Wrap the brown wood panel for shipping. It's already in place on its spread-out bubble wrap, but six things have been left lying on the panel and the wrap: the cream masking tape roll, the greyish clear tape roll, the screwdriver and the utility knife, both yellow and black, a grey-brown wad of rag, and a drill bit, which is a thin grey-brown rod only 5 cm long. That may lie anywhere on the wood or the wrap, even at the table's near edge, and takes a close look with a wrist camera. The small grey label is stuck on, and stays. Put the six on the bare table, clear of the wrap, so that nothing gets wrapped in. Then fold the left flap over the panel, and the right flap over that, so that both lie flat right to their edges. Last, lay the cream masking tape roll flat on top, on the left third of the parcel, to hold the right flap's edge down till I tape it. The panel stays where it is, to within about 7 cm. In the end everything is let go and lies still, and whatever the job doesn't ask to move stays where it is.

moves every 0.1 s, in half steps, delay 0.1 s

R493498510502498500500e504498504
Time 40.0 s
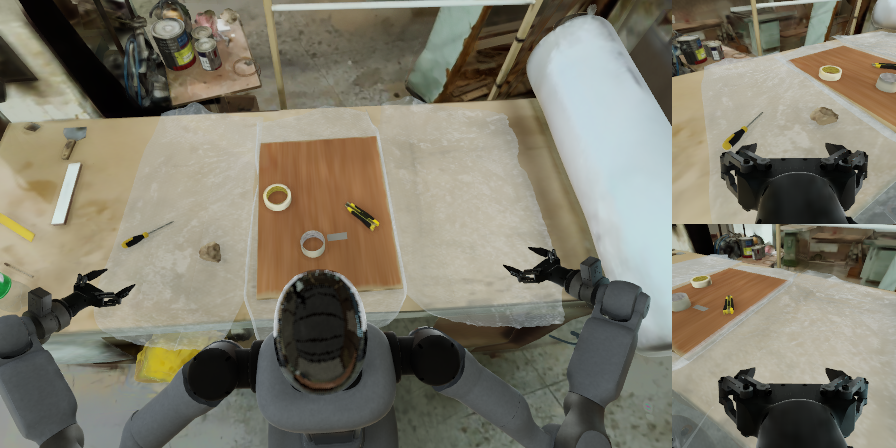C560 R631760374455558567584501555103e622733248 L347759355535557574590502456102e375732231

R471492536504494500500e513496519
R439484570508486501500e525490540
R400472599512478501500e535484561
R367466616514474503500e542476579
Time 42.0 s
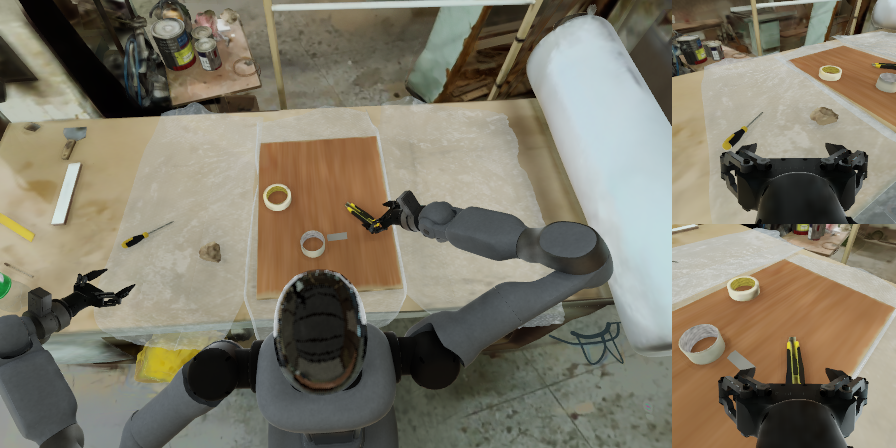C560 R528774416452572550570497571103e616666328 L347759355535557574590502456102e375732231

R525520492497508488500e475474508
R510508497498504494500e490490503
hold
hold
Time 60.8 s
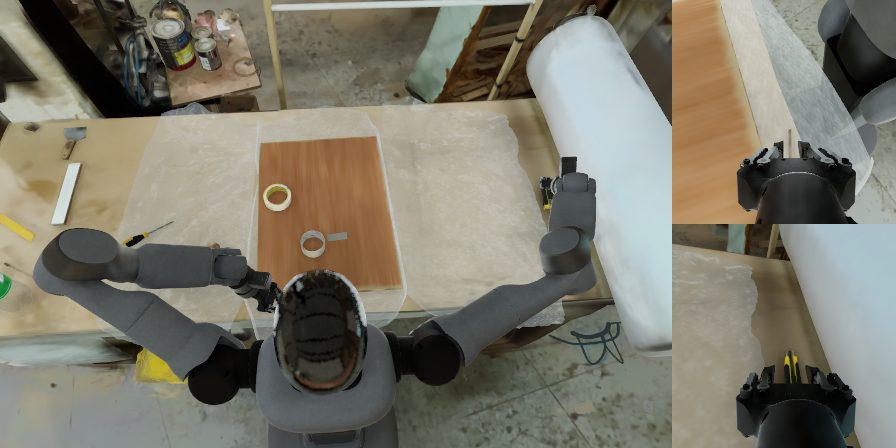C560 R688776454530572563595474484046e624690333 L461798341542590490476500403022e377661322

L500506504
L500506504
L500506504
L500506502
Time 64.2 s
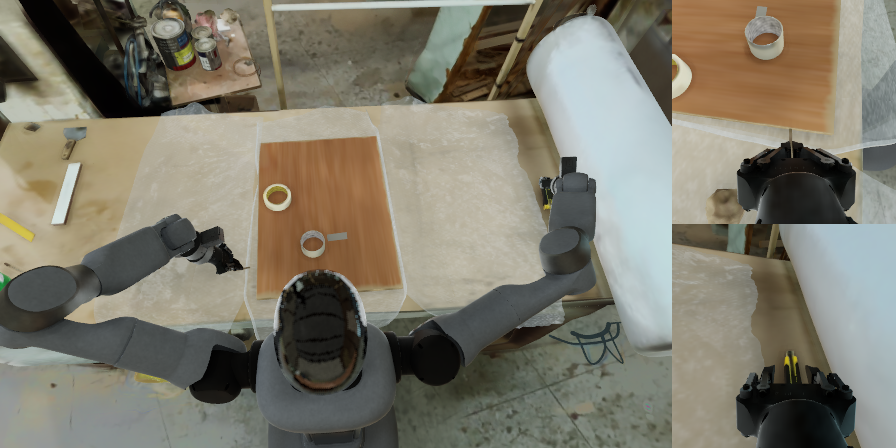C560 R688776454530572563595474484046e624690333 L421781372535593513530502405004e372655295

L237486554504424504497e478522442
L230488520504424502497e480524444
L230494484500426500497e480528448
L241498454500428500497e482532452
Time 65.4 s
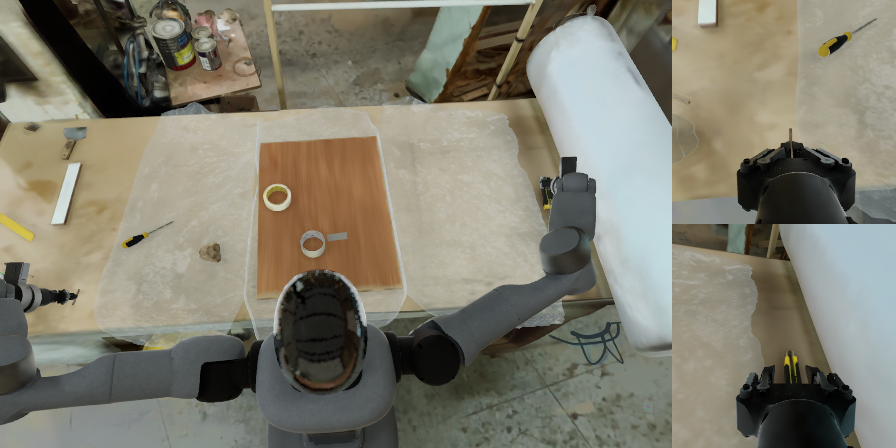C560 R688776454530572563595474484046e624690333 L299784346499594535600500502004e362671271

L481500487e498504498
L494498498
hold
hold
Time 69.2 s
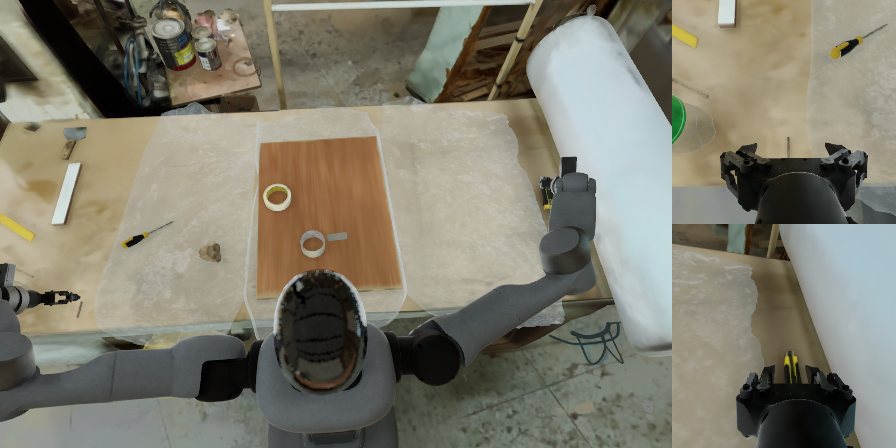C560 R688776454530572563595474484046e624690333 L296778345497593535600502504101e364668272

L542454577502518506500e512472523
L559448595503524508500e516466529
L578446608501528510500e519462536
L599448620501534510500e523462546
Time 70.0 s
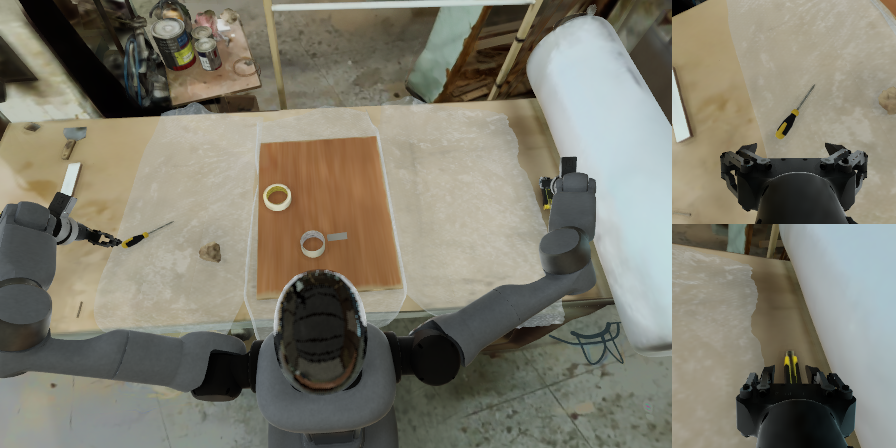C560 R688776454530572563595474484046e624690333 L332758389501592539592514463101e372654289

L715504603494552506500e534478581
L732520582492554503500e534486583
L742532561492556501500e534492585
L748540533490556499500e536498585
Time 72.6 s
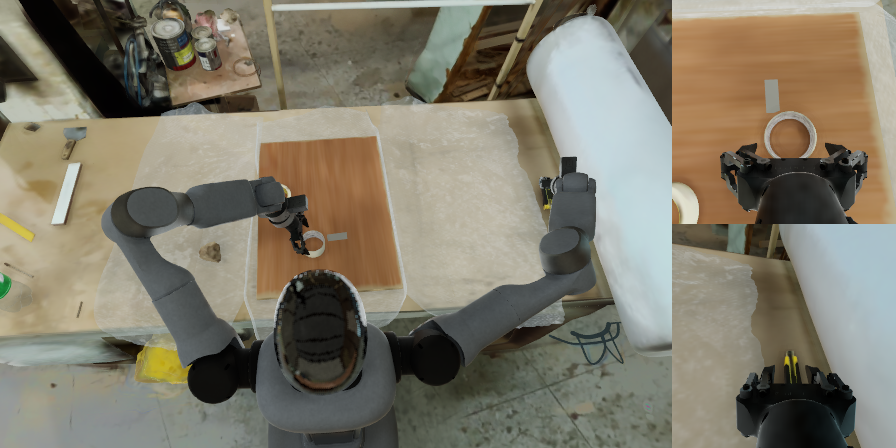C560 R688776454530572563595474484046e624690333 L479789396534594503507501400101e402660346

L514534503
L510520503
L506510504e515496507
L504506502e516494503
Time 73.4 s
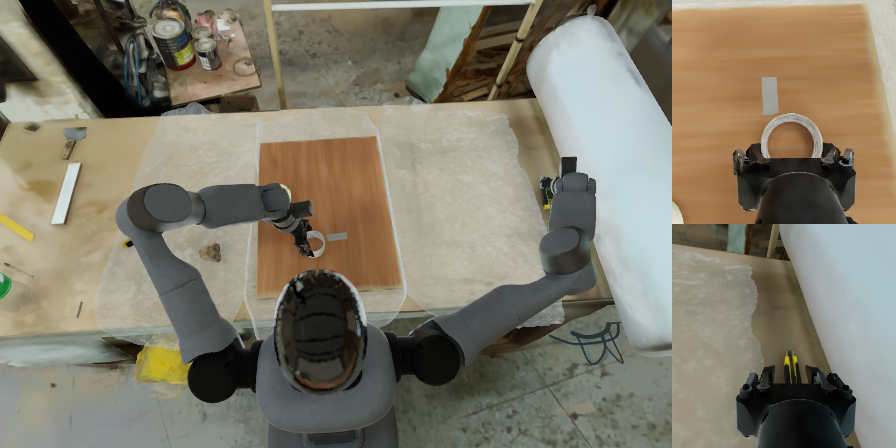C560 R688776454530572563595474484046e624690333 L481794396535594502507500400080e406663350

L500500502500500500460
L500500500500500500460
L500466500
L500430500
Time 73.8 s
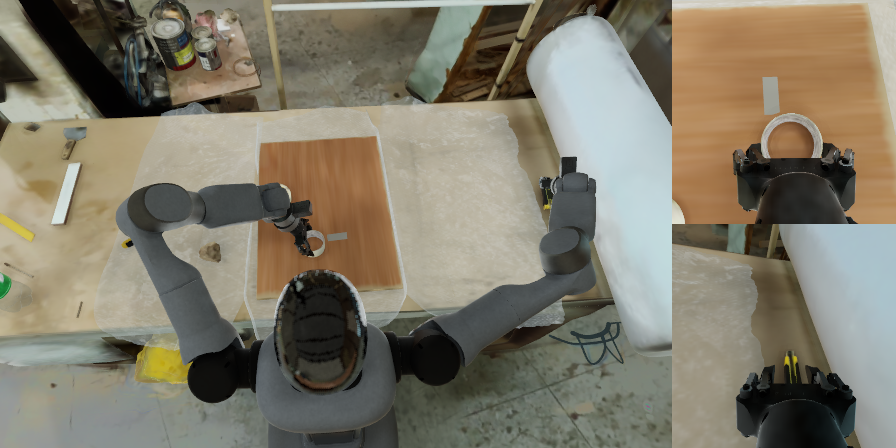C560 R688776454530572563595474484046e624690333 L481793396535594502506500400080e406662349

L502410504
L502414502
L502450500e506468474
L502484502e509484491
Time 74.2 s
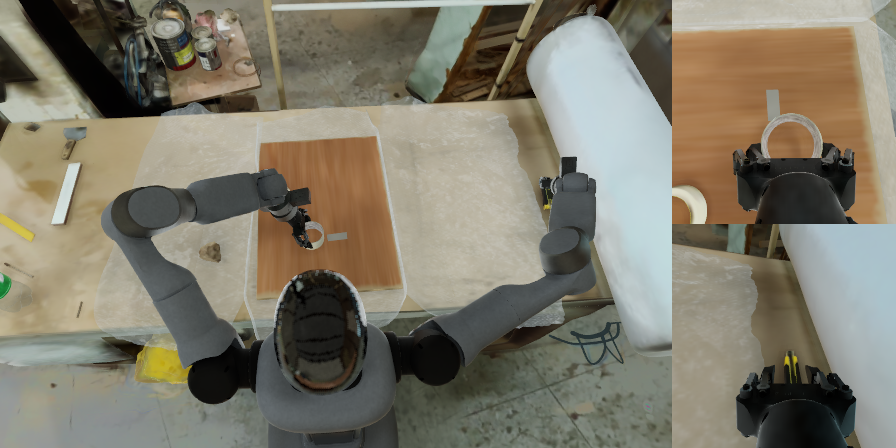C560 R688776454530572563595474484046e624690333 L481778396535594502506500400080e405654343

hold
hold
hold
L489496509500496500490e494500498
L457490541502486498490e483502491
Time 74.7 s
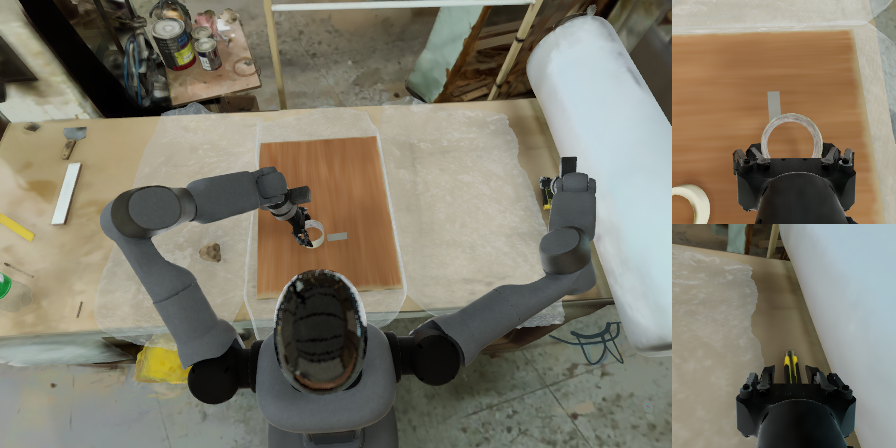C560 R688776454530572563595474484046e624690333 L481777397535594502507500400080e404653341

L407482585504472496490e463508483
L355474619504458496490e446514476
L301470633506446496490e434520469
L245468629506436496490e425524458
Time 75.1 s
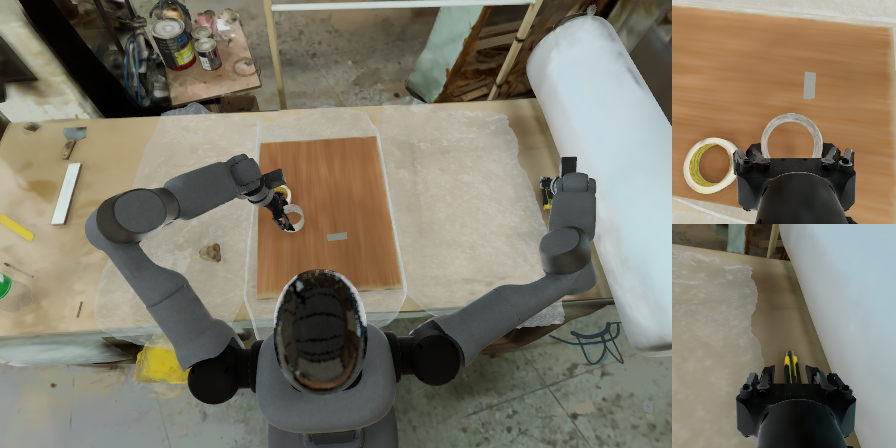C560 R688776454530572563595474484046e624690333 L459774413535593512529501404080e397655338

L195474605504430496490e417532452
L307484560504456498490e450522470
L287490532504456498490e450524466
L209494502502440496490e436536451
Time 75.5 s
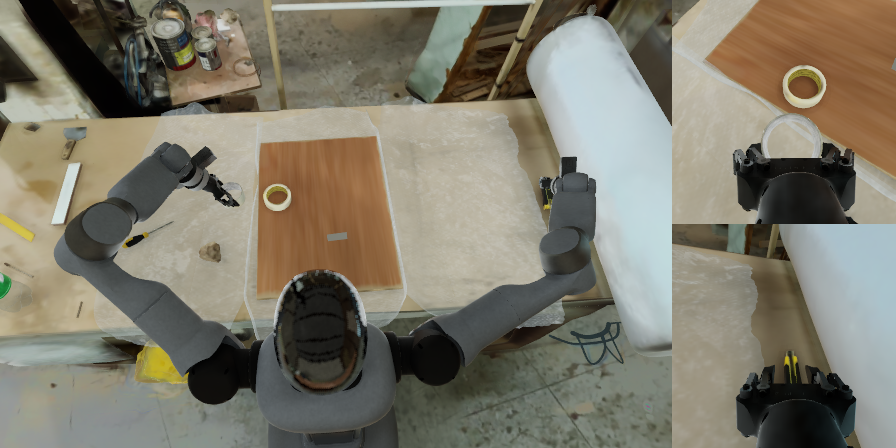C560 R688776454530572563595474484046e624690333 L411770430530592527563502422080e383660330

L259502498502452500490e447530460
L276508465500456500490e455532462
L225510425500444498490e446544448
L275518431498454502490e455538456
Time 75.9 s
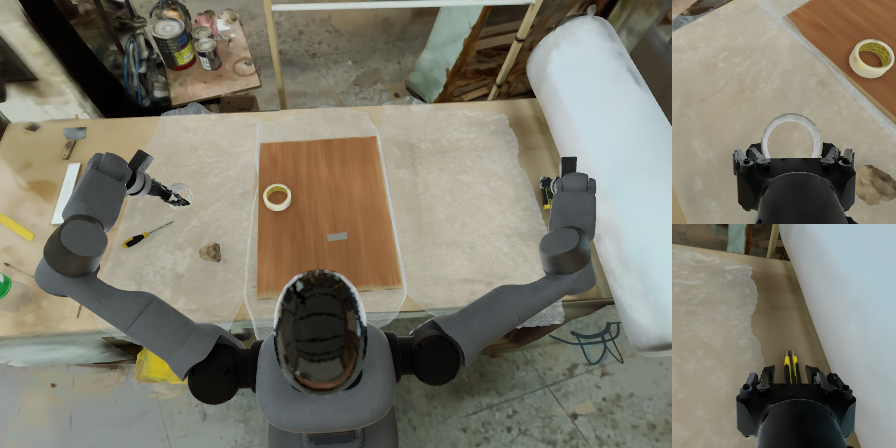C560 R688776454530572563595474484046e624690333 L360771425520591536586501449080e374666322

L306520411496460500490e463536463
L281516377498454500490e459544453
L320528390498462504490e465538459
L362524393496470502490e475534466
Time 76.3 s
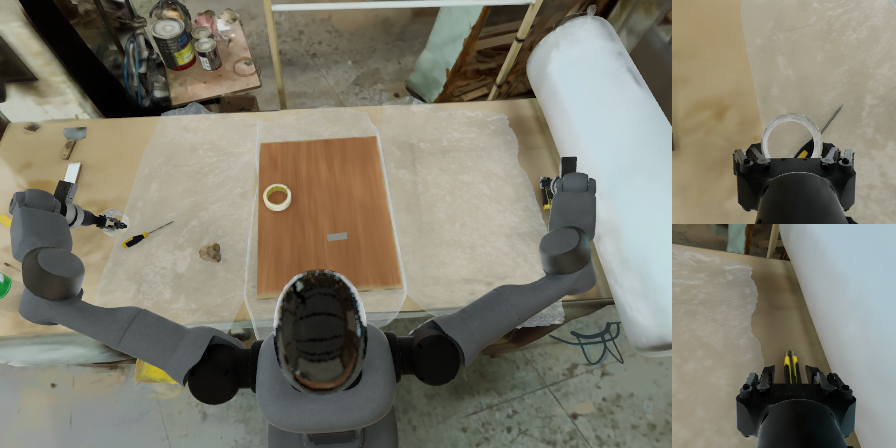C560 R688776454530572563595474484046e624690333 L315777403508592538598500480080e364676312

L355514379496466500490e475538464
L337534343494462502490e469548456
L391526379494474502490e480534466
L441506437498486504490e491516481
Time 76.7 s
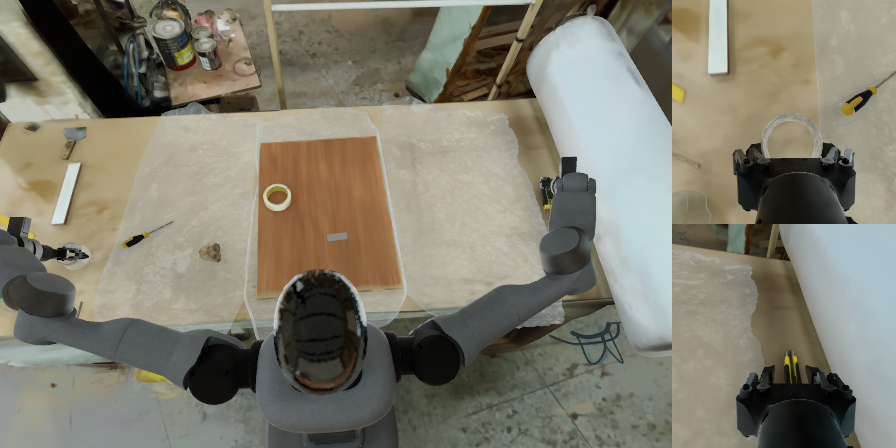C560 R688776454530572563595474484046e624690333 L288783377500594535600499502080e359683304

L476500474500492502490e497502492
L496500494
hold
hold
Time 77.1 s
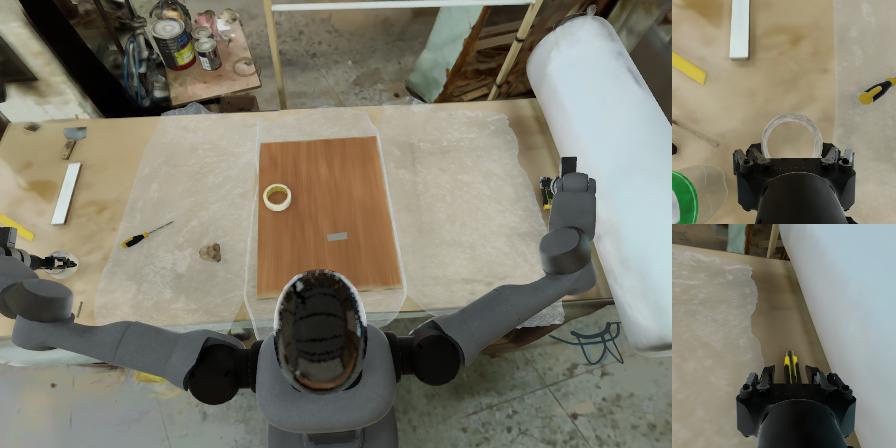C560 R688776454530572563595474484046e624690333 L283783372497594535600500506080e358685303

hold
L500528500
L500556500
L500570496
L498566498
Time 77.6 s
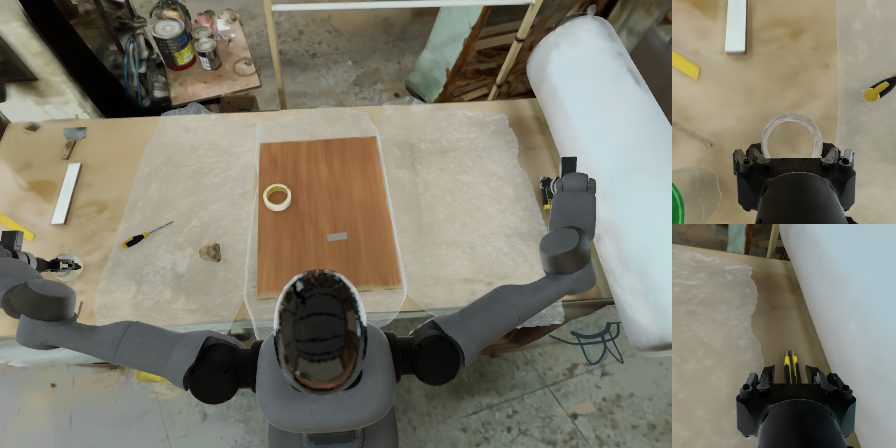C560 R688776454530572563595474484046e624690333 L283792372498594535600500507080e357689304

L498544500
L496526498
L496512502
L496508500
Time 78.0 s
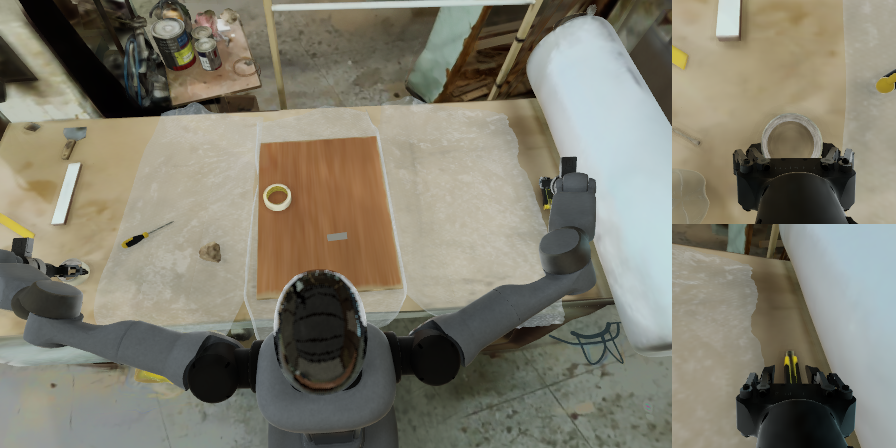C560 R688776454530572563595474484046e624690333 L284799372498594535600500507080e357693305

L496502500500500502522
L498500498500500500522
L500502498500500500519
L498502500500500500506
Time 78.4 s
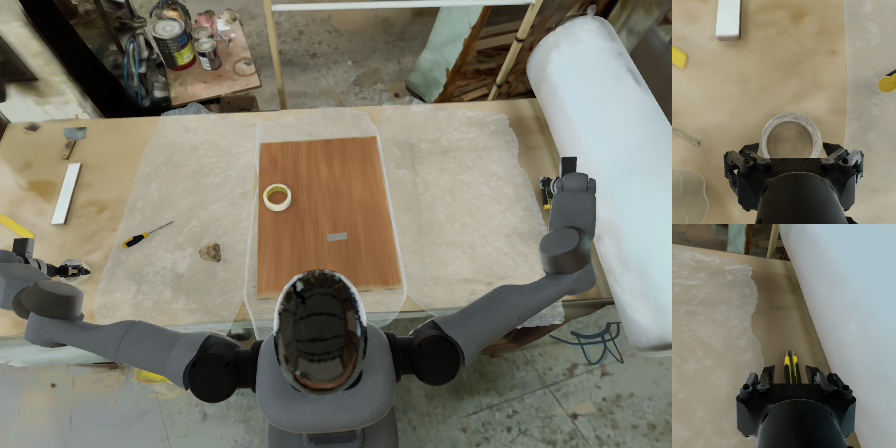C560 R688776454530572563595474484046e624690333 L283799372497594535600500507098e357693306

hold
hold
hold
L500454500
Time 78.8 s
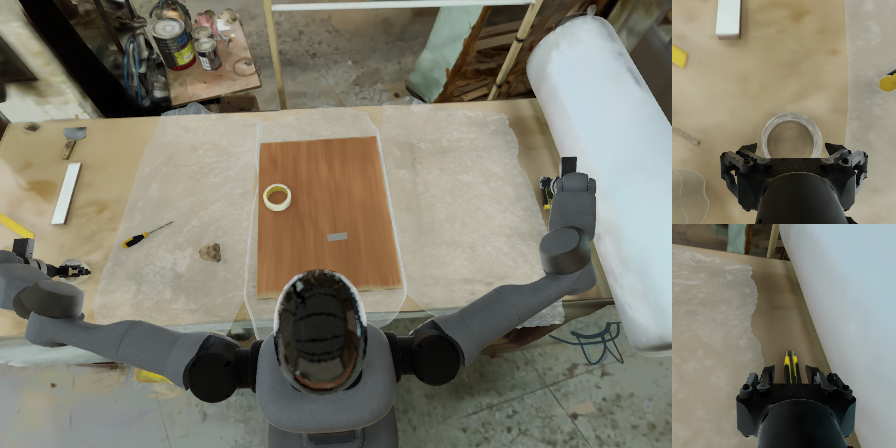C560 R688776454530572563595474484046e624690333 L283799372497594534600500507101e357693305

L500410500
L500400506
L504412504
L502454498e512468505
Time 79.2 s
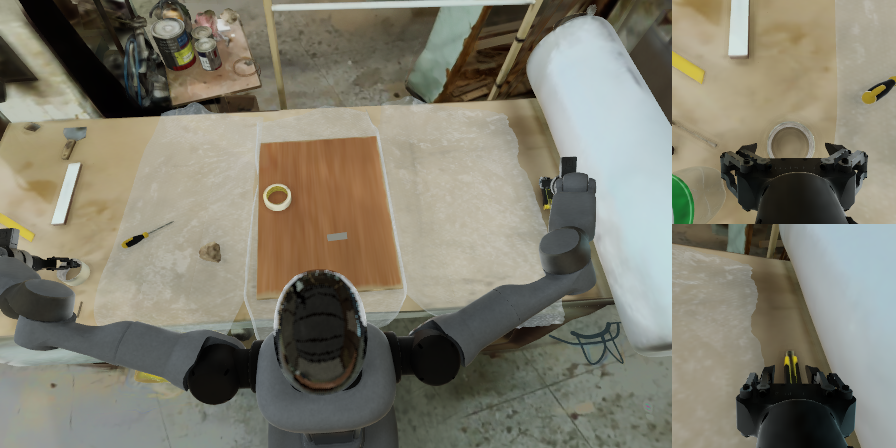C560 R688776454530572563595474484046e624690333 L283783372497594535600500507101e358686303

L502486500e507486511
L501506492
L502506496
L502504498
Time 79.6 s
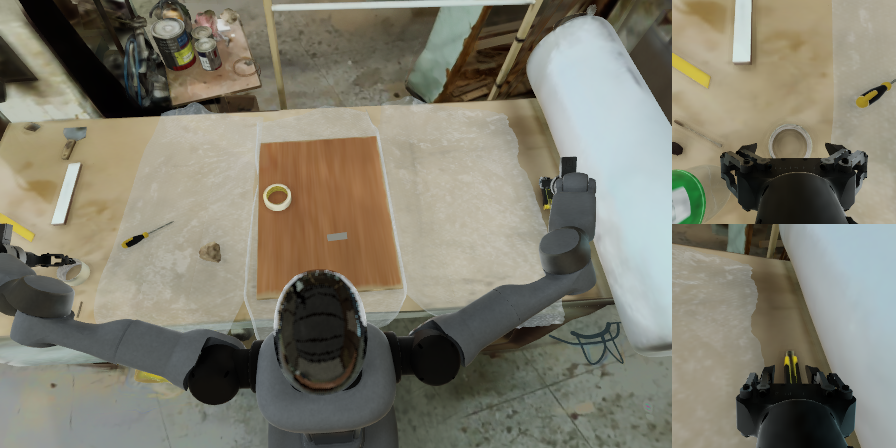C560 R688776454530572563595474484046e624690333 L283779372497594535600500507101e359682303

L502504498
hold
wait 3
L508502503500504500500e500498500
L527508512496514502500e504492502
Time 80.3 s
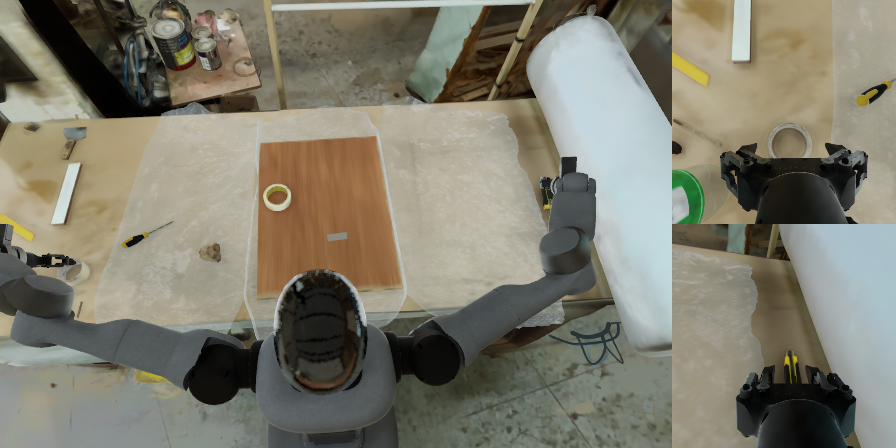C560 R688776454530572563595474484046e624690333 L283779372498594535600500506101e359682304

L554514526494526504500e506486506
L585516549494540504500e509478509
L612520555492552503500e513474511
L636518560492564505500e515468513
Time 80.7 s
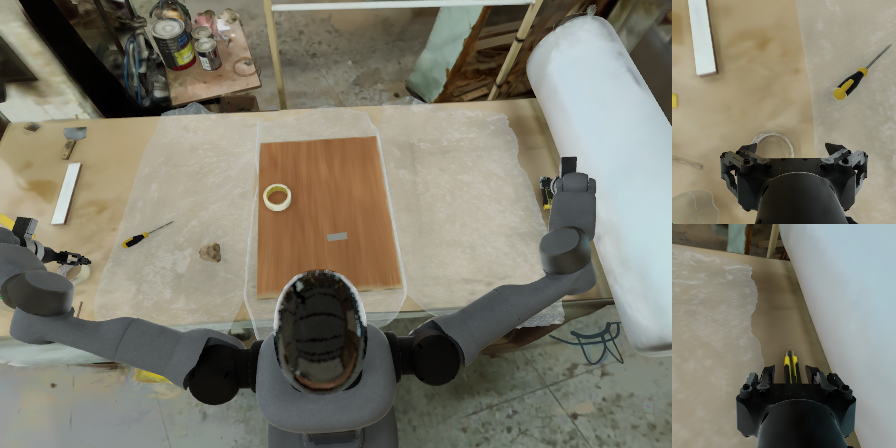C560 R688776454530572563595474484046e624690333 L295783377502596529599503483101e361679305

L654512564491574507500e517464511
L672506563493584510500e519462511
L684498558495590512500e521458510
L691492547497594512500e523458508
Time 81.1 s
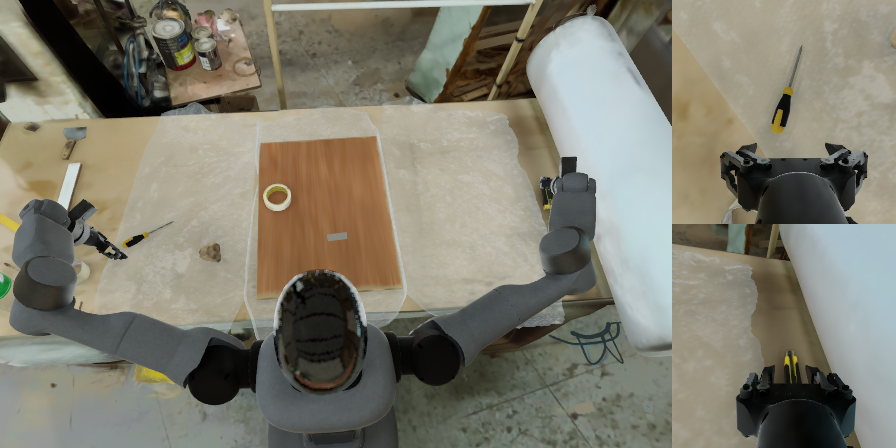C560 R688776454530572563595474484046e624690333 L326785389508598520573508432101e364672307

L692488533499596510500e523460508
L683486518499594512500e524462506
L670484505499590514500e524464504
L655482494499584512500e522468504
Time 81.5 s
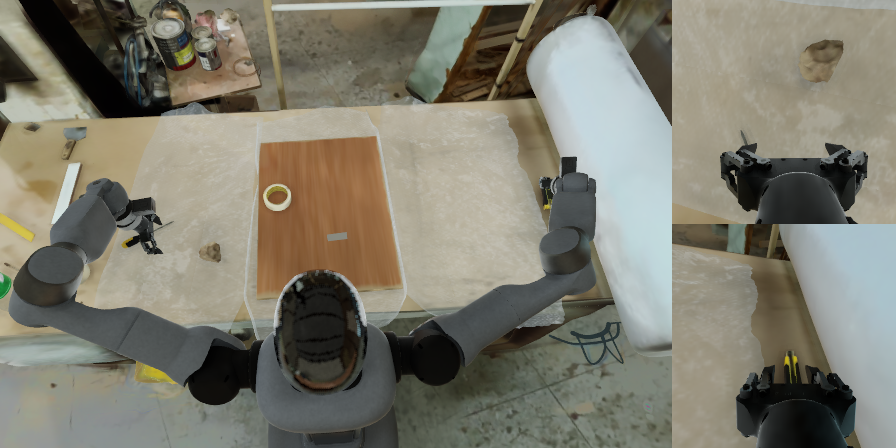C560 R688776454530572563595474484046e624690333 L362782395508599512512511401101e369664309

L632484484499572510500e520472502
L604488480499560510500e518476499
L576490482499544508500e514482501
L545494489500526504500e508490499
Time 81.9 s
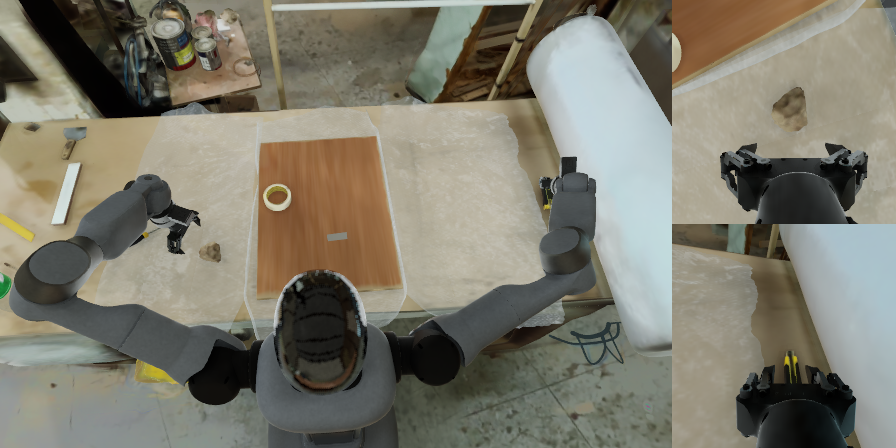C560 R688776454530572563595474484046e624690333 L386780392505600508463509407101e373658309

L518496497500510500500e502496500
L504496502
L500496504
L500498504
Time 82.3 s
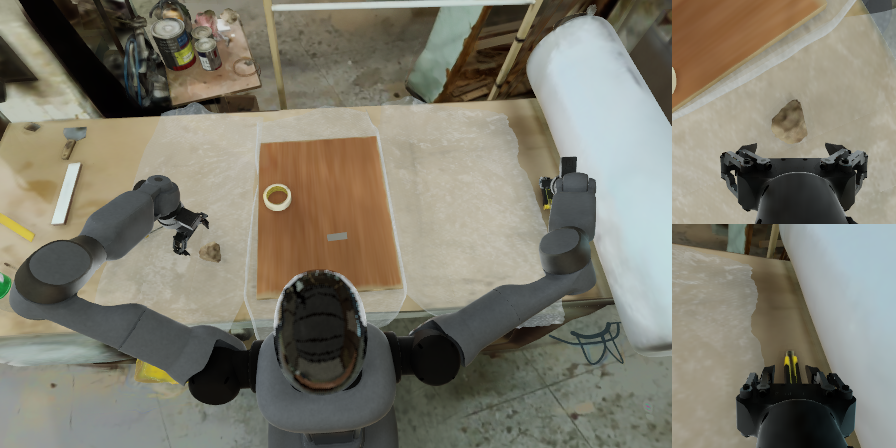C560 R688776454530572563595474484046e624690333 L390779391505600507456508411101e374657309

L500498504
L500498504
L500498504
L500498504
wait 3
L510510495500492500500
L523520490500482500500
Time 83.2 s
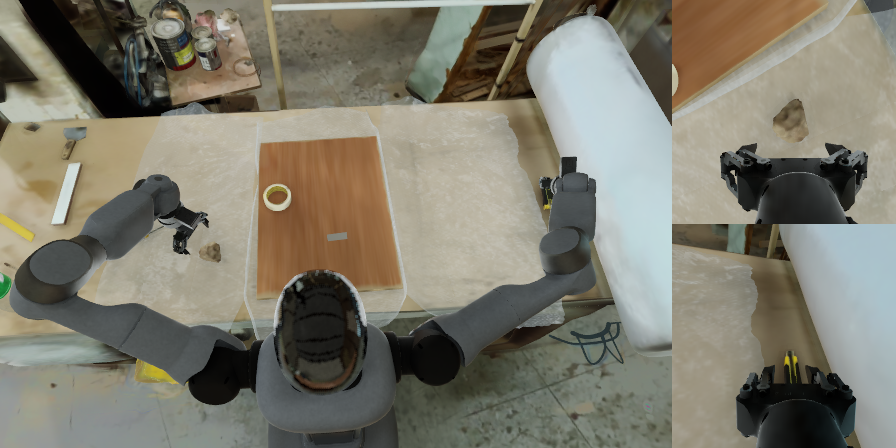C560 R688776454530572563595474484046e624690333 L390779392505600508457509410101e374657309

L527528484500480500500
L523528486498480500500
L517528489498480500500
L510526495500480500500
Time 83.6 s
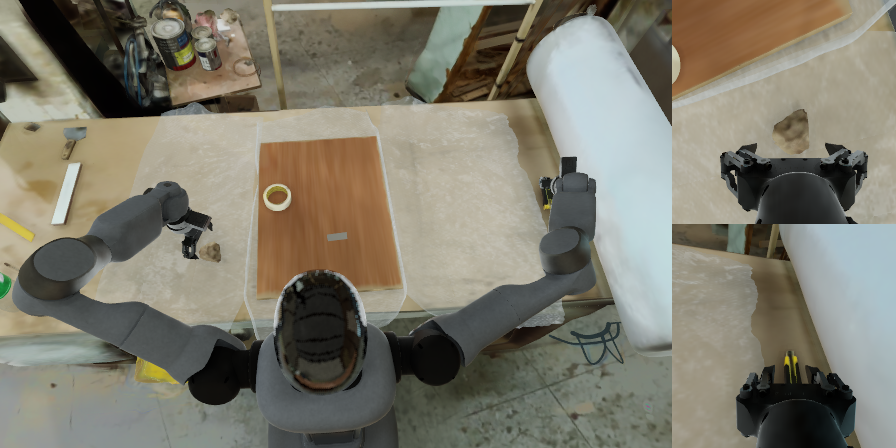C560 R688776454530572563595474484046e624690333 L394784390503600509472509404101e374658311

L506530494498488500500
L504536496
L502538500
L500536502
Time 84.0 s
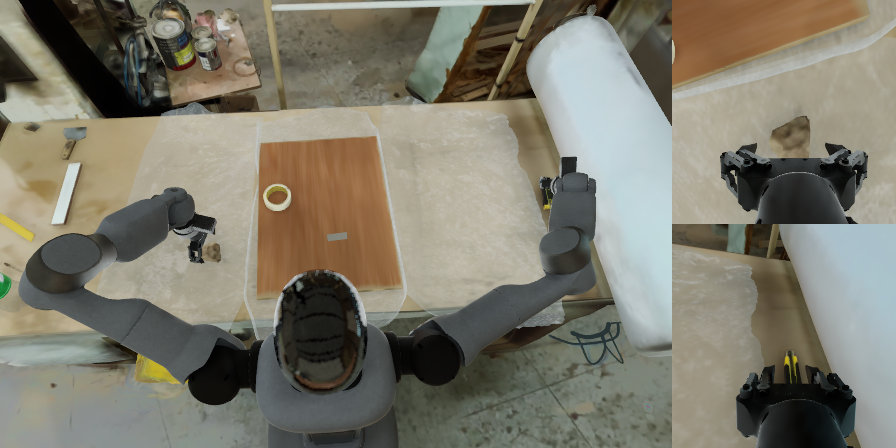C560 R688776454530572563595474484046e624690333 L395790390503600508479509403101e375660315

L500526502
L498520502
L498512502
L498508500
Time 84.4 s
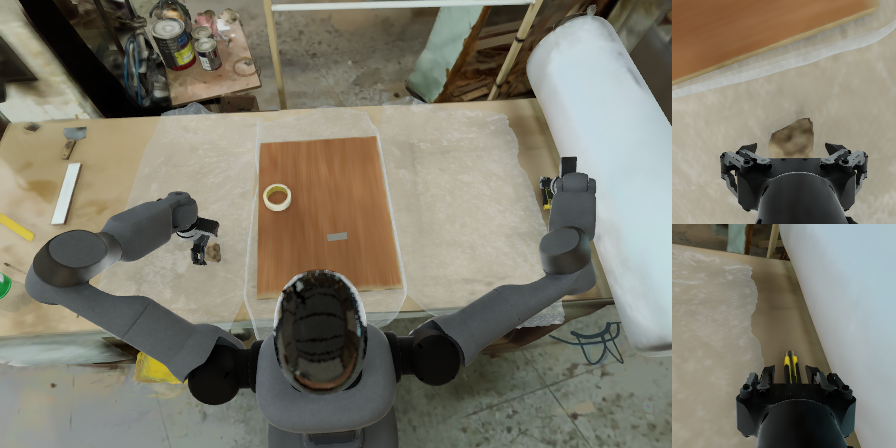C560 R688776454530572563595474484046e624690333 L395795390503600508479509403101e375662318

L500504500500500500460
L498502500500500500460
L498500500500500500460
L498500500500500500460
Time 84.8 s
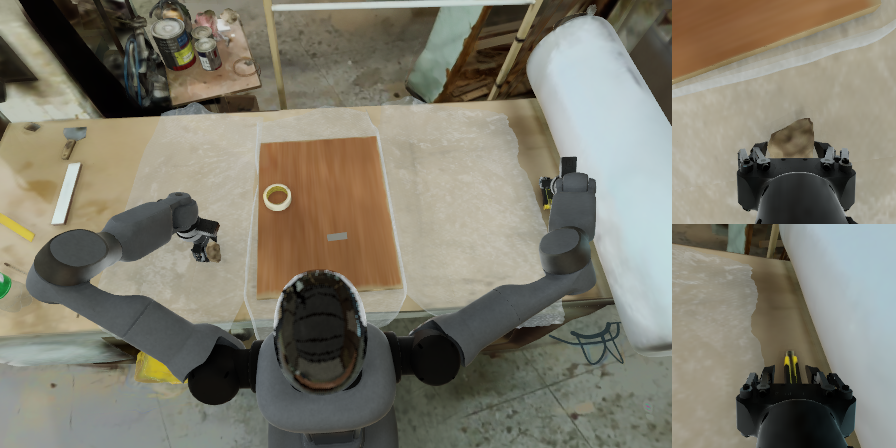C560 R688776454530572563595474484046e624690333 L395796390503600508479509403068e375662318

L500500498500500500460
L500500500500500500460
L500500500500500500460
L500466498
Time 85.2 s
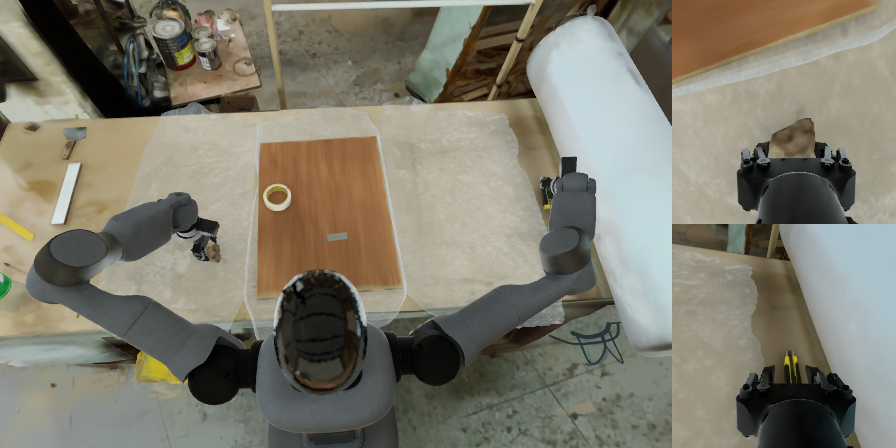C560 R688776454530572563595474484046e624690333 L395796390503600508479509403065e375662318

L500430498
L502414504
L502416500
L502452500
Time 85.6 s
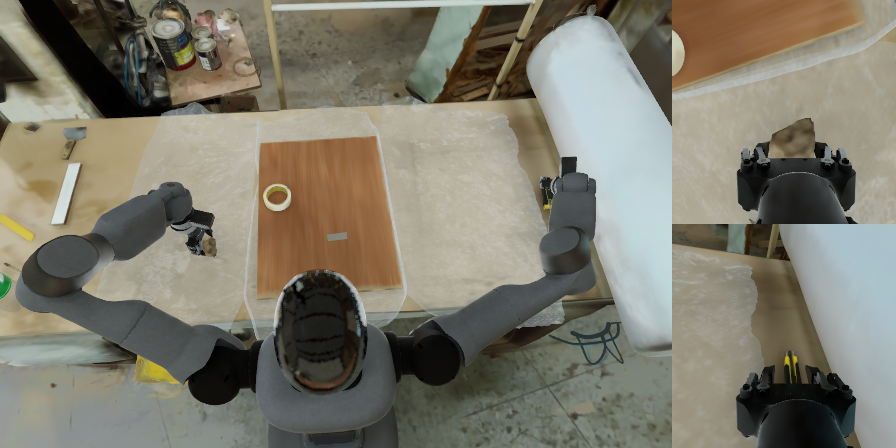C560 R688776454530572563595474484046e624690333 L395782390503600508479508403065e375658312

L500486502
hold
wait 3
L488498503e498502496
L452490518504496500490e489508487
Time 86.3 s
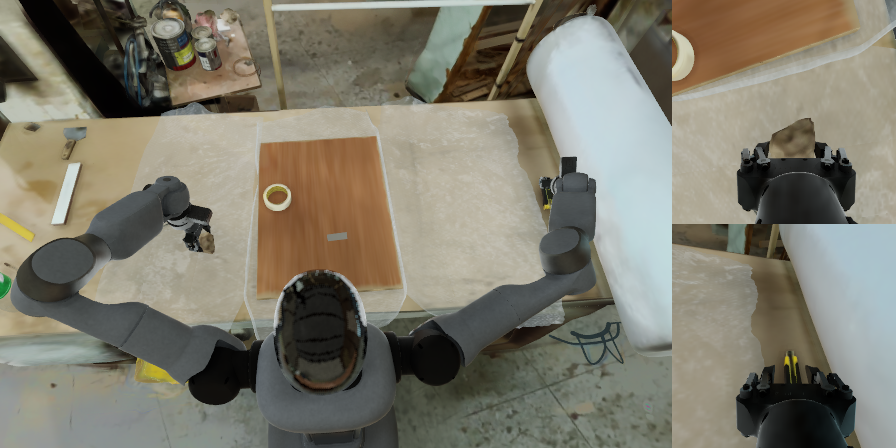C560 R688776454530572563595474484046e624690333 L395778391503600508479509403065e375656309

L399478534510490503490e476518474
L349468539512484505490e467528463
L305464531512480507490e461538457
L267468506511476509490e455548452
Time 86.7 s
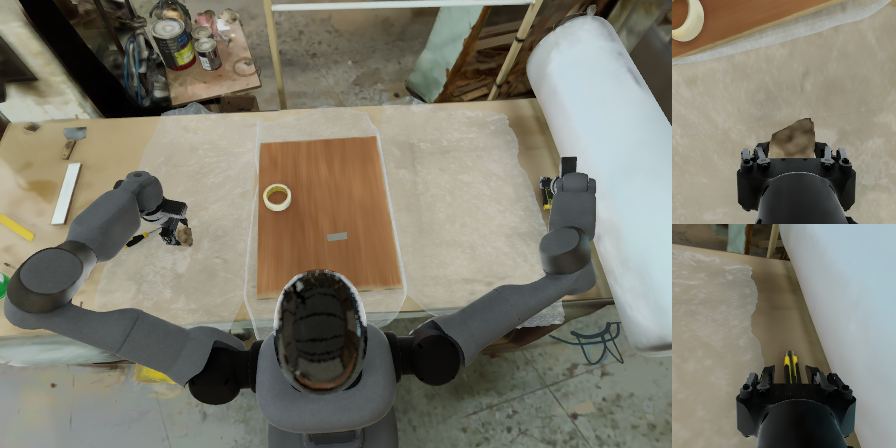C560 R688776454530572563595474484046e624690333 L372774396500599513485513402065e370661304

L244476468507472511490e456556448
L237490428501470510490e458562451
L244506390495470510490e461566455
L264520358491470509490e467568459
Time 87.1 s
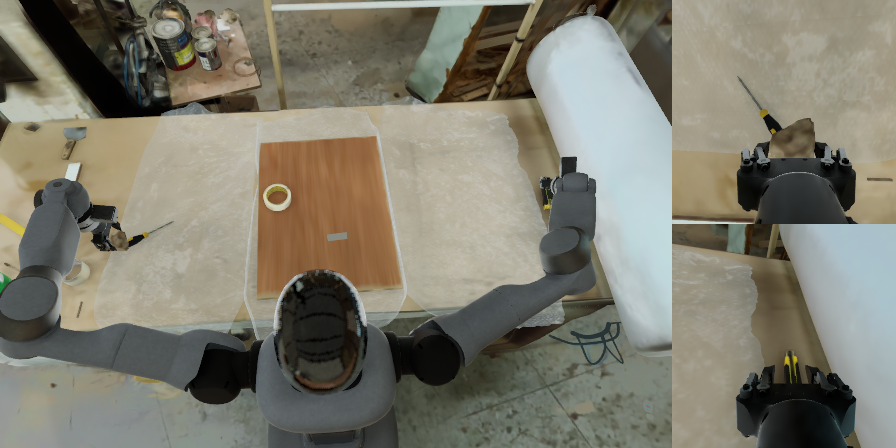C560 R688776454530572563595474484046e624690333 L321772385490599514501514401065e362672295

L298530340487470507490e473566462
L338536337486474505490e478562470
L379536352486480503490e484552477
L419528383488484503490e489540483
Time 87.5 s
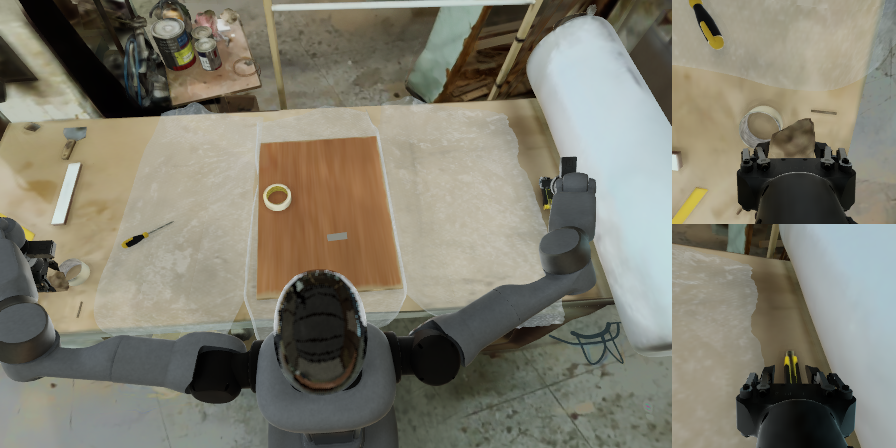C560 R688776454530572563595474484046e624690333 L281780349484599500519503402065e356686288

L453514430494490502490e495524490
L482504475e498508498
L494500496
hold
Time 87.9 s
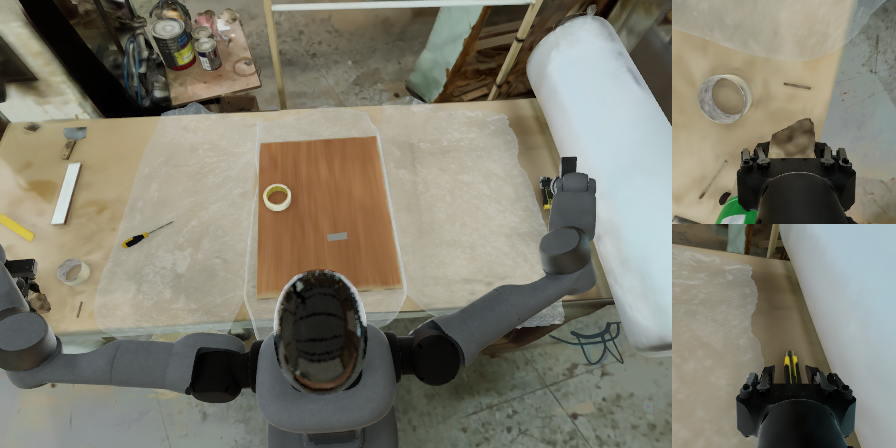C560 R688776454530572563595474484046e624690333 L275782340484599496523500403065e355690286

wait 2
L500526500
L500552500
L502570498
L502568500
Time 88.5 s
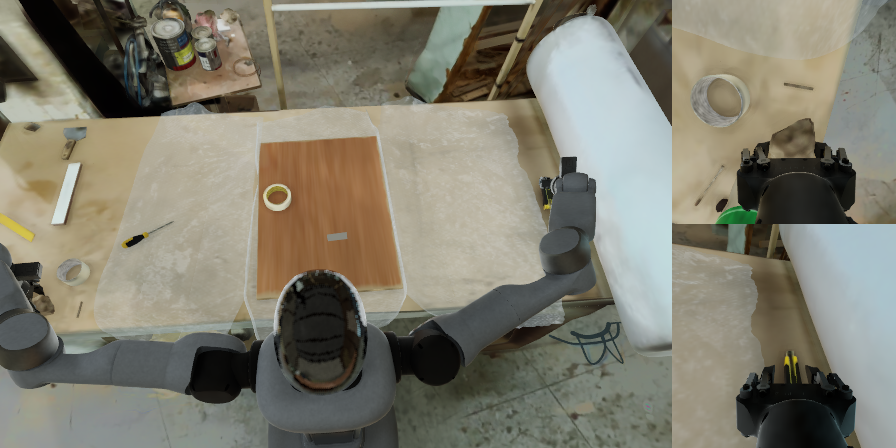C560 R688776454530572563595474484046e624690333 L275789341484599496523500403065e354693286

L500544500
L500526500
L498512502
L498510500
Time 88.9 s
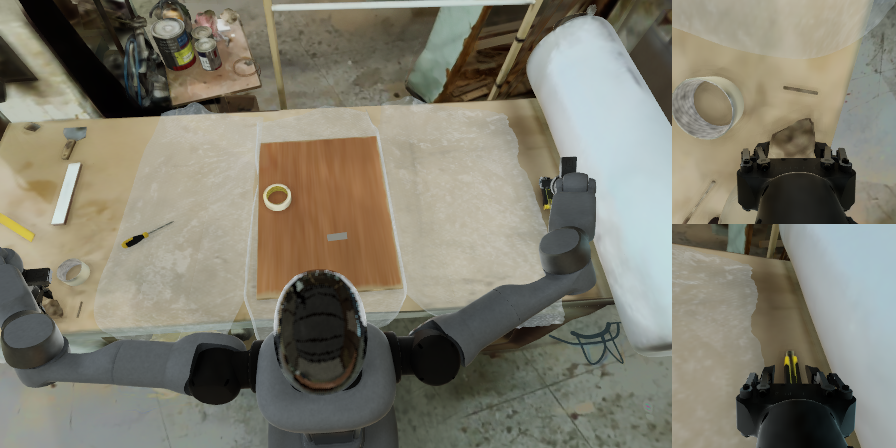C560 R688776454530572563595474484046e624690333 L275797341484599496523500403065e354697287

L498504500500498500522
L500502500500498500522
L500500500500500500519
L500498500500500500505
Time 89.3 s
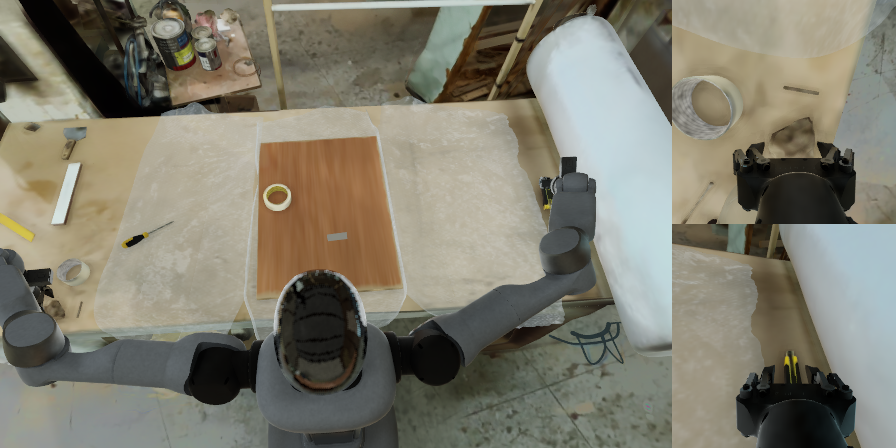C560 R688776454530572563595474484046e624690333 L275798341484599496524500403083e354697288

hold
hold
hold
L500458500
L500416500
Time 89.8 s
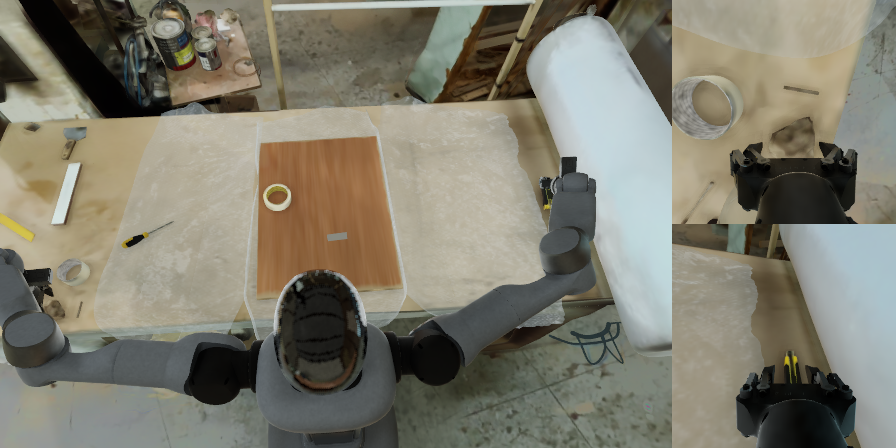C560 R688776454530572563595474484046e624690333 L275797340484599496524499403086e354696288

L497398508502502502460
L500406506502502500460e512442503
L502450502500500500465e508462507
L494484496498500502485
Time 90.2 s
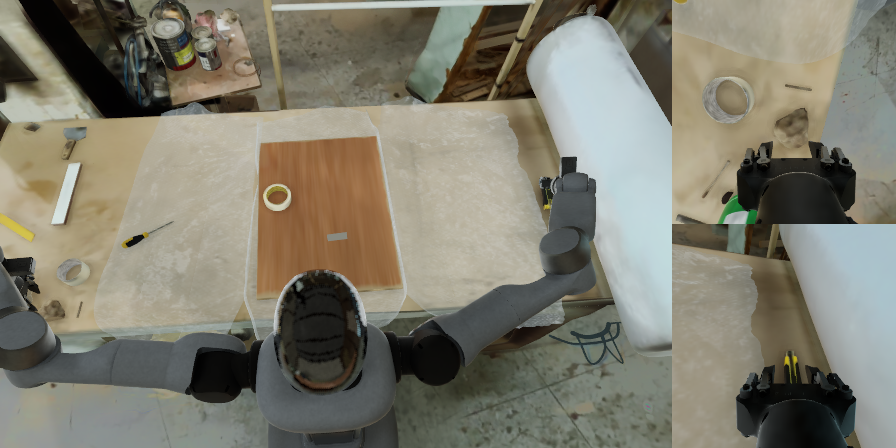C560 R688776454530572563595474484046e624690333 L275779341484599497523501403050e355688286

L502506496498500500495
L502504498
hold
hold
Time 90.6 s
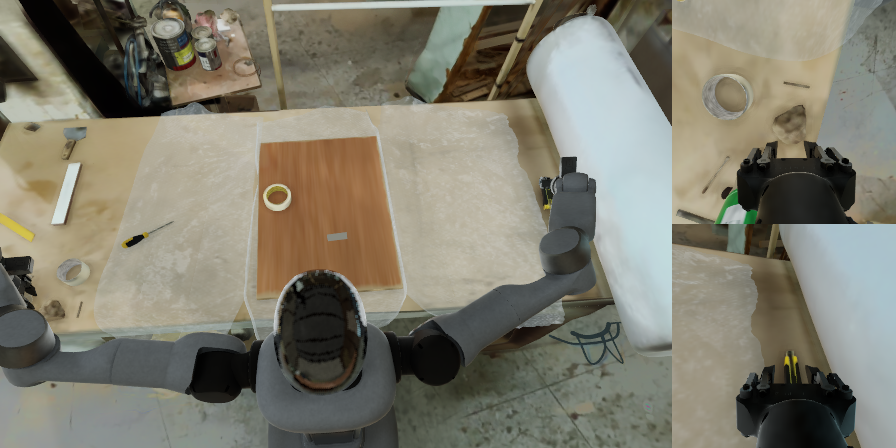C560 R688776454530572563595474484046e624690333 L275778340484599496524500403041e355687286

hold
L503490514504500500500e502494504
L514466551510500501500e507478515
L534436603516500501500e514460531
L566414657520502500500e522444550
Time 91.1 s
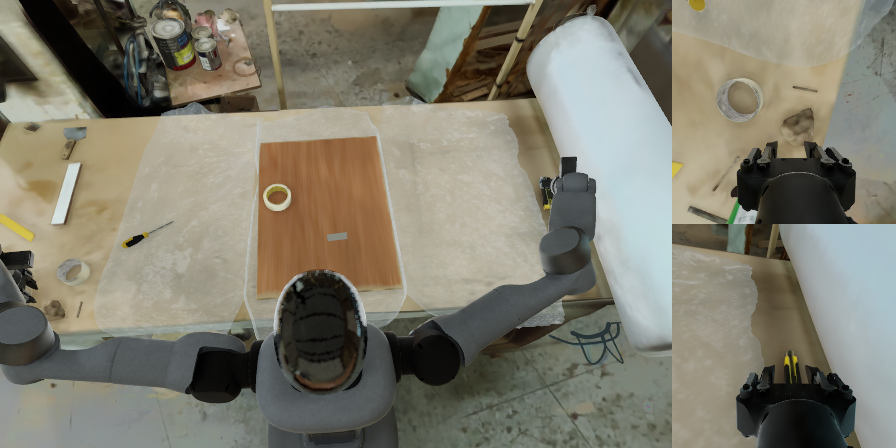C560 R688776454530572563595474484046e624690333 L277774348484599501524505403041e357684289

L609410701524506496500e533436571
L665422733523510492500e543434590
L726452746517516483500e554446608
L652486644509512487500e533474569
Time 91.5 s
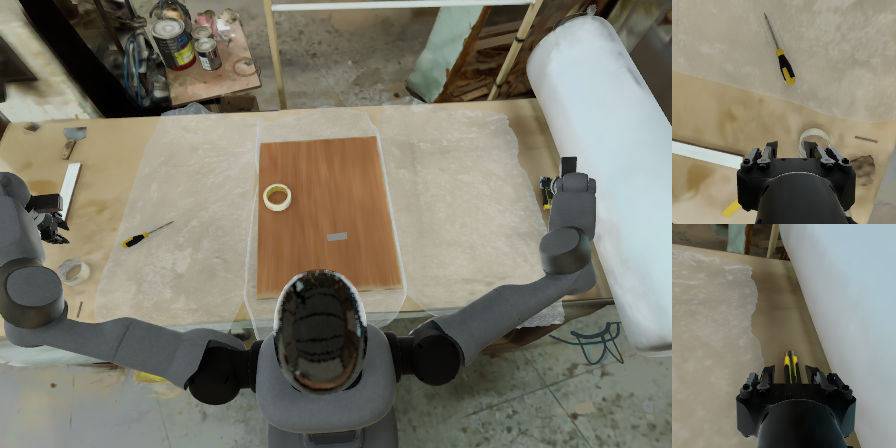C560 R688776454530572563595474484046e624690333 L305756392489598519522521405041e364672304

L681510630505512482500e538484575
L781536662502514468500e558492609
L720520619500518480500e548492584
L723544577494514477500e544508578
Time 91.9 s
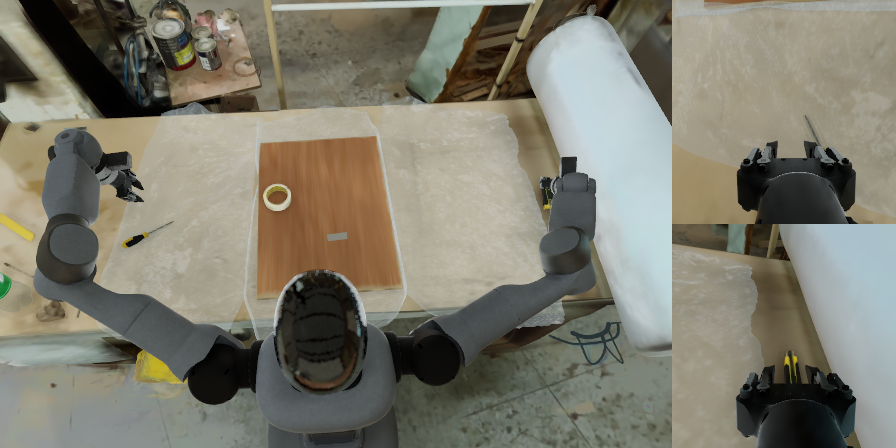C560 R688776454530572563595474484046e624690333 L351757424507597523515522404041e374667323

L796576569487510463500e557526597
L731554544488518475500e549516574
L696552511486512477500e542522559
L723558501482506471500e545534564
